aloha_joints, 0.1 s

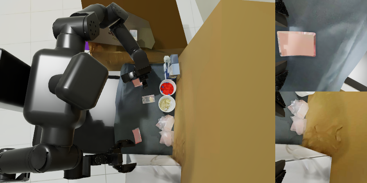R joints 58 -9 -4 -145 -7 27 3, 265 -233 259, 80 11 -59, 14 -99 1, 82. L joints -18 46 -62 -87 -62 -16 -57, 262 228 15, 0 0 -100, -44 90 -1, 69. Camera 263 -139 1436, -2 20 -98, 100 7 0
[-0.317, 0.795, -1.082, -1.523, -1.090, -0.282, -0.989, 0.83, 1.015, -0.165, -0.077, -2.532, -0.115, 0.477, 0.056, 1.00]

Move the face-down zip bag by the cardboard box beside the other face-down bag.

[-0.321, 0.781, -1.088, -1.494, -1.098, -0.287, -0.973, 0.81, 1.015, -0.165, -0.077, -2.532, -0.115, 0.477, 0.056, 1.00]
